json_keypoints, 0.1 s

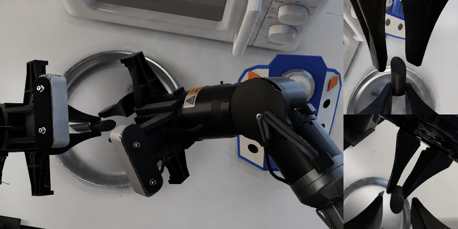R 194 62 280, -8 75 -65, 74 48 46, 28. L 188 99 256, 27 -69 -67, -96 -24 -15, 12. Camera 83 -32 893, 22 4 -98, 18 -98 0
{"right": {"points": [203.6, -28.7, 358.0, 176.0, 49.9, 268.4, 212.0, 73.2, 290.8]}, "left": {"points": [155.2, 181.9, 336.5, 172.2, 94.8, 254.1, 203.4, 102.5, 258.8]}}

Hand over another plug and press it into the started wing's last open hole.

{"right": {"points": [203.5, -22.5, 355.1, 173.6, 55.9, 265.8, 210.4, 80.5, 289.0]}, "left": {"points": [155.2, 181.9, 336.6, 175.0, 95.5, 254.6, 200.7, 101.8, 258.5]}}
